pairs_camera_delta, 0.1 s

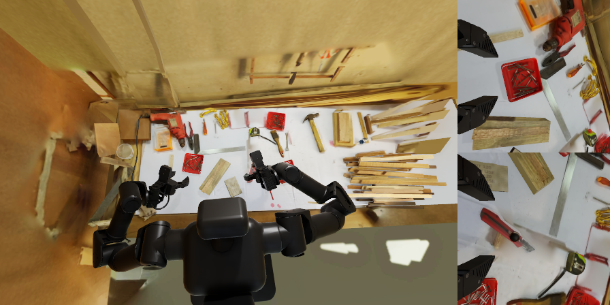R 144 105 1175, -12 0 99, 93 -36 11, 95. L -256 126 1161, 21 -21 95, 92 37 -12, 69. Camera 1254, -1 -30 -95

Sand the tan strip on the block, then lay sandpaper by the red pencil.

R: position x=-28 y=+16 z=+1 rotation rx=-6.0 ry=+2.2 rz=-0.6 grip=-1 | L: position x=+20 y=+11 z=+3 rotation rx=-3.9 ry=-0.7 rz=+2.8 grip=-8
